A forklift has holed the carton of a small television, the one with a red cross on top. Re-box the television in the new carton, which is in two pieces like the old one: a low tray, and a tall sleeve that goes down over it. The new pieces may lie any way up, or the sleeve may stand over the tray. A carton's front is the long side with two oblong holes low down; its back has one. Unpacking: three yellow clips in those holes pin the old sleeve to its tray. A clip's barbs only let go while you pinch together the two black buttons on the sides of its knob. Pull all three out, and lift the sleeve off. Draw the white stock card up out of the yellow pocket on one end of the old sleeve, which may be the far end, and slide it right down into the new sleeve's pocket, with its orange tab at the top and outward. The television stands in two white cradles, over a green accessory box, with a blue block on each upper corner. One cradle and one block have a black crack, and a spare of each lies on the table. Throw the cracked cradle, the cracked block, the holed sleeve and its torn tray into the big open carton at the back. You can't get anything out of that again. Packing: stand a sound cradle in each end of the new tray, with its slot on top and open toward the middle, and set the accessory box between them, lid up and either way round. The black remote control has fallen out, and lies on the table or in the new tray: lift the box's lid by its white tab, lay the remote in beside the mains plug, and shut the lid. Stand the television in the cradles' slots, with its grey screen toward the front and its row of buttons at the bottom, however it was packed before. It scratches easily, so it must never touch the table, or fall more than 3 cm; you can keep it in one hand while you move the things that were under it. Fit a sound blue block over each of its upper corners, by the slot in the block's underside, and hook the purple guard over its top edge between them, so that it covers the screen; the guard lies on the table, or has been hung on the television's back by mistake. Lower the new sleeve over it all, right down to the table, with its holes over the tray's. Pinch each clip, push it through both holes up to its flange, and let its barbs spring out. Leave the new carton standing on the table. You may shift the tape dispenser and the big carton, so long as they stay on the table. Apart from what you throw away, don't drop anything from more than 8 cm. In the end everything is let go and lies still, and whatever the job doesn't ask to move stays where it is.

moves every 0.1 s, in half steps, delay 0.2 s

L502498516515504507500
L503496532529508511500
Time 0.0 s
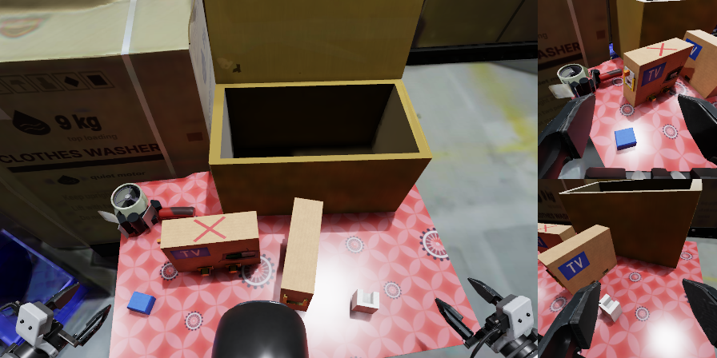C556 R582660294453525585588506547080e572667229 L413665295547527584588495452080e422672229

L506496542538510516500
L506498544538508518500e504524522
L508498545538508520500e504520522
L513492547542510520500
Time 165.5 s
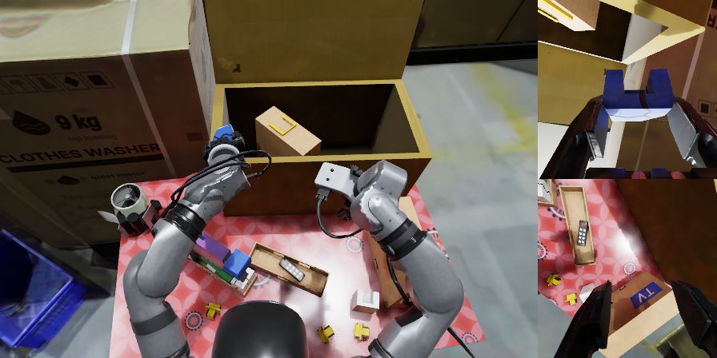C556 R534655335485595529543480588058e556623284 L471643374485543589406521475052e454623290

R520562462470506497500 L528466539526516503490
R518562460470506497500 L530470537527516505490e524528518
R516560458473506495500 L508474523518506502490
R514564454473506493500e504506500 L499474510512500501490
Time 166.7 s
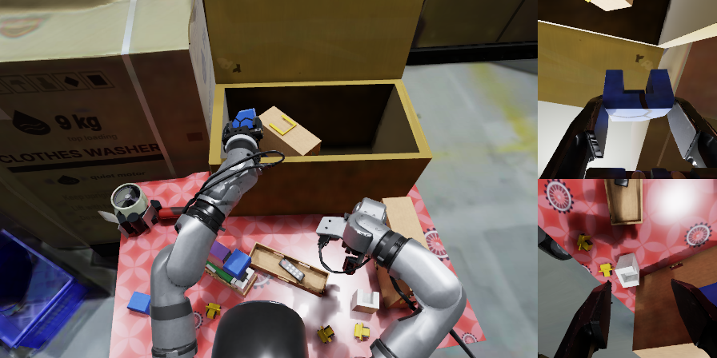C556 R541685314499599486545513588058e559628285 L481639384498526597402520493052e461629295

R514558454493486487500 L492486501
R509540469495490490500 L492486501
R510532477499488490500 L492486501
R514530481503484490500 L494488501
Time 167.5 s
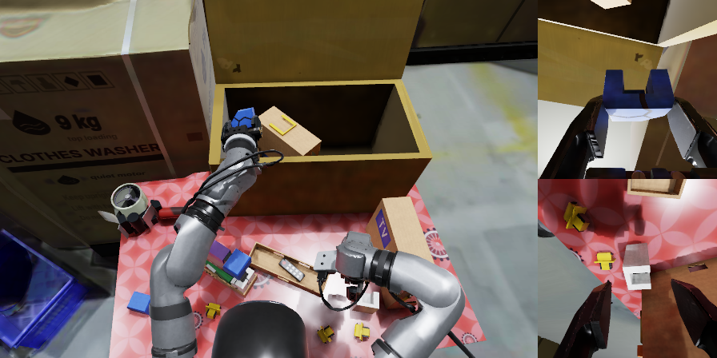C556 R545699303515598485530509595058e562633286 L481639384498525597402520493052e461629295

R511516491502492496500 L500494498
R511520489502490496500 L500494498
R511518489502492496500 L500494500
R511518491504492496500 L500496500
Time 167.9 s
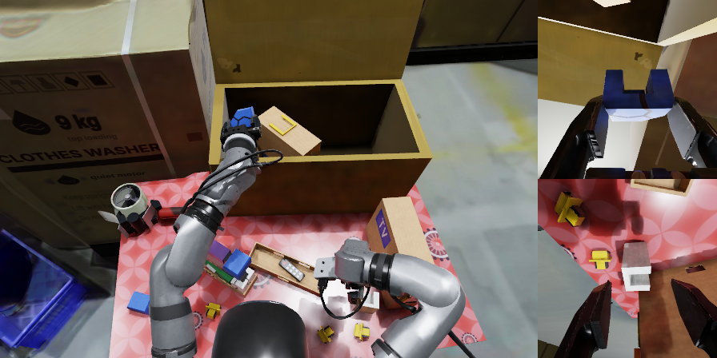C556 R546701302519598490524506597058e562633286 L480638384498525597402520493052e461628295

R511516491504492496500 L500494500
R509512493504494496500 L502496498
R508508495 L502496498
R506506495e498494500 L502496498
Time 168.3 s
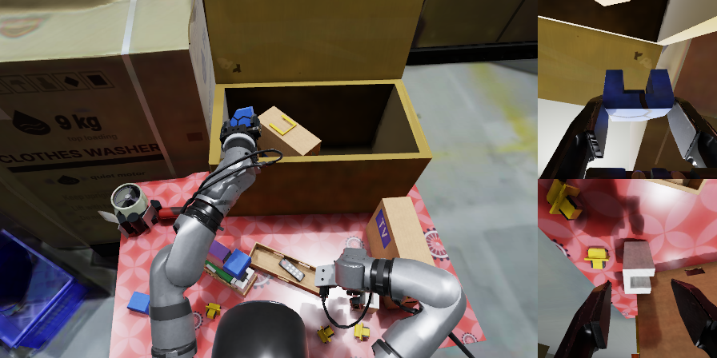C556 R547704301522597494517502598058e562634285 L480638384498525597402520492052e461628295

R504506496e498494500 L500494500
R503506494 L500494500
R503506494 L500496500
R504504496
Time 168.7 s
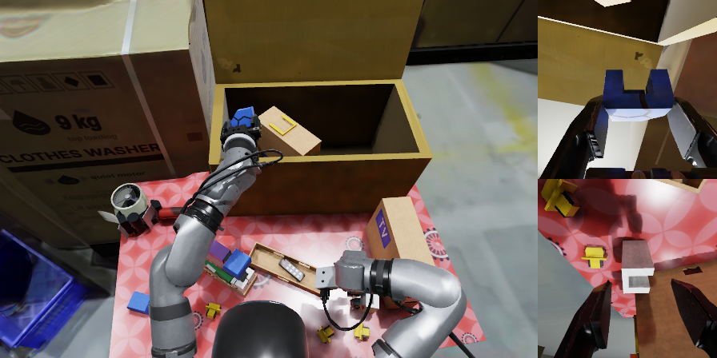C556 R547704301523597495516501599058e562634285 L480638384498525597402520492052e461628295

R504504498
R504504498
R502504498
R502504498
R502504500
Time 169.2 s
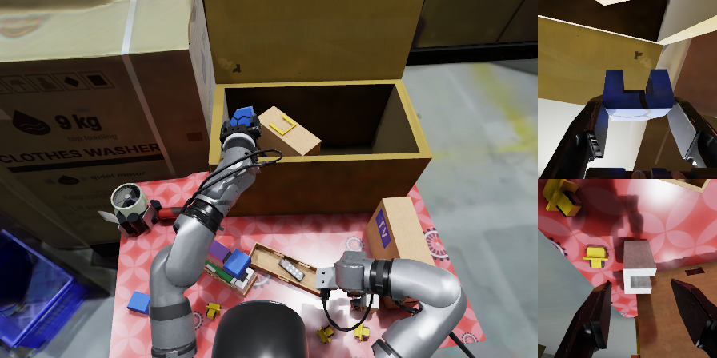C556 R547704300523597495516501599058e562634285 L480638384498524597402520492052e461628295

R504504498
R504504498
R504504498
R504504498
R504504498
R504504498
R502504498
R502502498
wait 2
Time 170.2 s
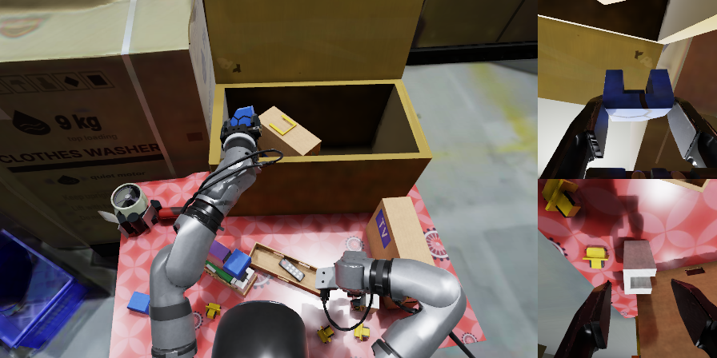C556 R548704300523597495517502599058e562634285 L480638384498524597402520493052e461628295

L500500500500500500528
L500500500500500500528
L500500500498500500523
L500500500500500500505
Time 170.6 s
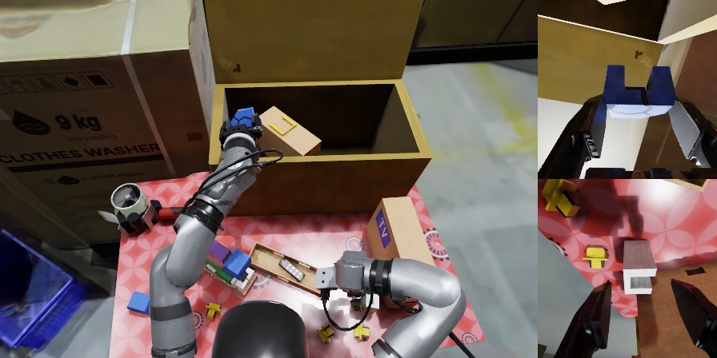C556 R548704300523597495517502599058e562634285 L480638384498524597402520493074e461628295

hold
hold
hold
L496500500
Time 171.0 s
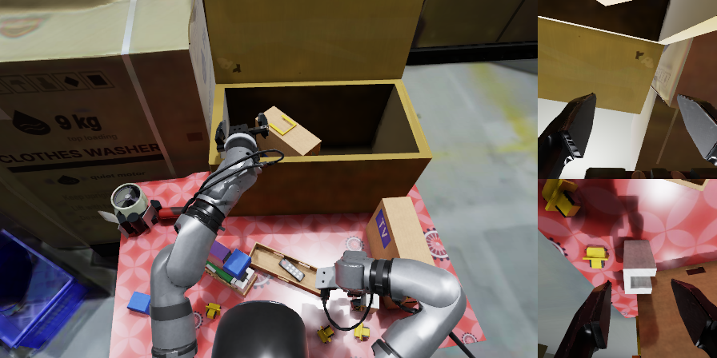C556 R548704300523597494517502598058e562634285 L481638384498524597402520493079e461628295

hold
hold
hold
R508518501500502498500
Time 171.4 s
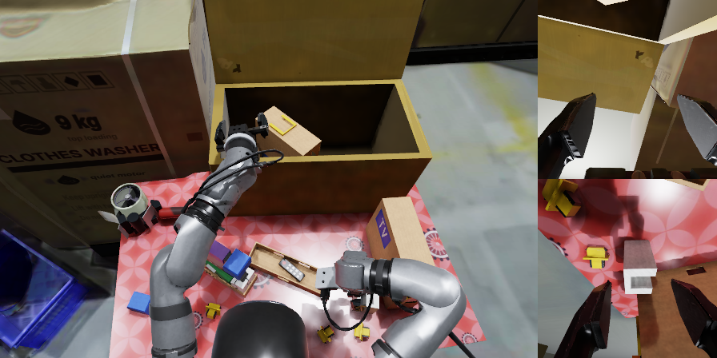C556 R548704300523597494517502598058e562634286 L481638384498524597402520493079e461628295

R512532501
R510526503502502496500
R509522505
R508522503
R506518501
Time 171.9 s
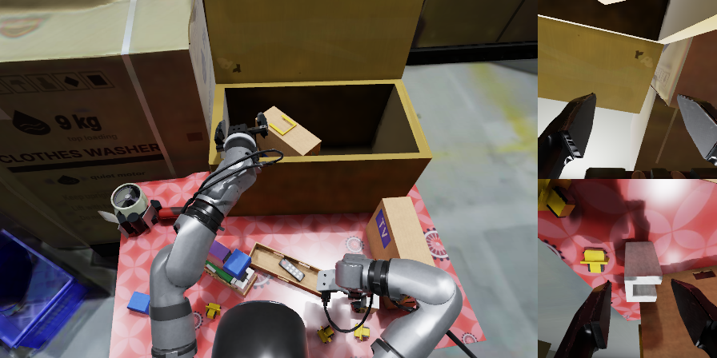C556 R549709300525597494519502598058e562637287 L481638384498524597402520493079e461628295

R504516502
R504516502
R506516501
R506514503e498498502
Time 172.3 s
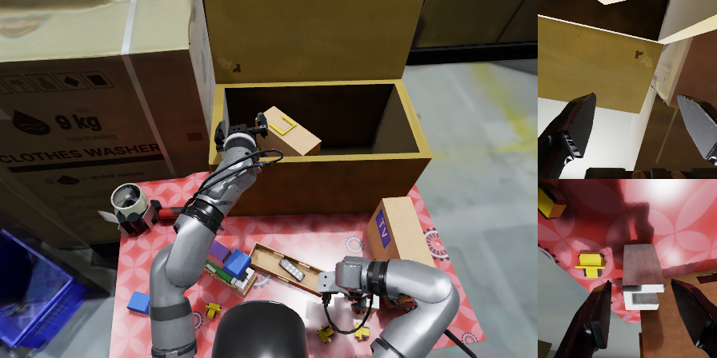C556 R550712300525597493520502598058e562639287 L481638384498524597402520493079e461628295

R505510506e496494502
R504510500
R504512498
R504508500500498502460
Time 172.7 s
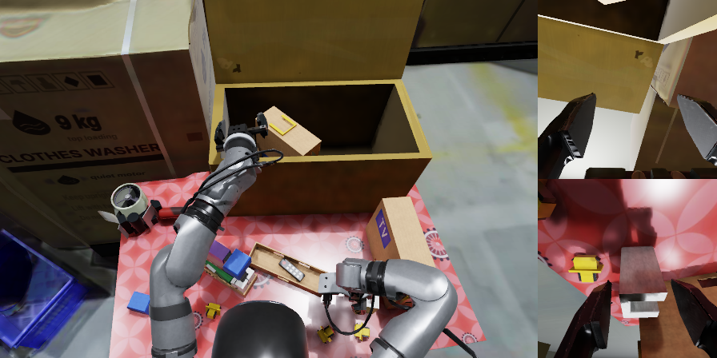C556 R551715300525597494519501598058e562640288 L481638384498524597402520493079e461628295

R502504500500498500460
R502502502500498500460
R502500502502500500462
R502500502502500500462
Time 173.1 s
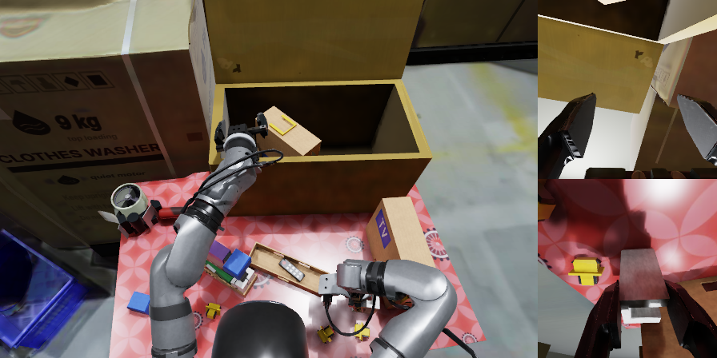C556 R551716300524597494519502598039e562640288 L481638384498524597402520493079e461628295

R502500500500500500462
hold
hold
hold
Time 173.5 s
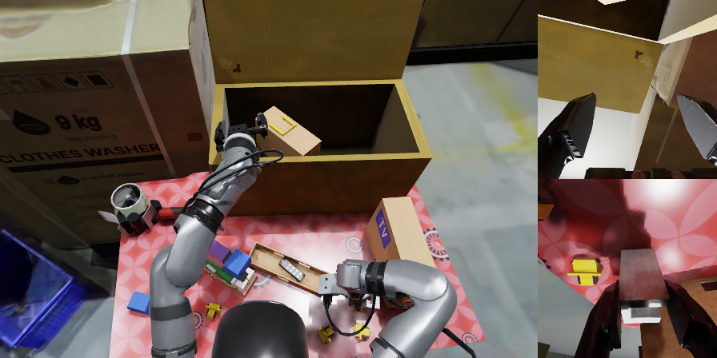C556 R551716300524597494519501598039e562640288 L481638384498524597402520493079e461628295

hold
R502474500 L494512478485492495470
R502446502 L488524459473484489470
R496450504502490500490 L490536441464480483482
R492472503500484498490 L496542434462482484500
R484490506498476498490 L495544430462482484500
